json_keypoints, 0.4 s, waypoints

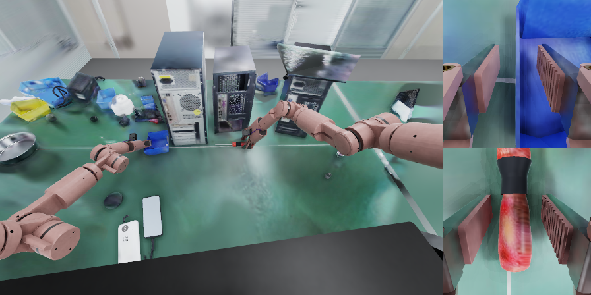R 668 -213 26, 34 25 -91, 94 -10 32, 40. L 719 268 28, 70 -19 -69, -8 -98 18, 30. Base. Head -6 50. Camera 61 -8 756, 62 -10 -78, -13 -99 2
{"right": {"points": [628.0, -242.6, 134.7, 640.0, -210.0, 16.0, 696.4, -216.2, 35.1]}, "left": {"points": [635.7, 290.3, 111.2, 717.4, 243.2, 32.9, 721.5, 292.2, 23.7]}, "base": [0.0, 0.0, 0.000], "head": [-0.103, 0.872]}

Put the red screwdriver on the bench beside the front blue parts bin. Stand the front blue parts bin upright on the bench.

{"right": {"points": [631.1, -242.2, 135.7, 661.0, -211.8, 23.1, 679.9, -213.8, 29.4]}, "left": {"points": [637.7, 289.8, 110.5, 720.7, 257.4, 29.5, 722.3, 277.0, 25.8]}, "base": [-0.1, 0.0, 0.000]}
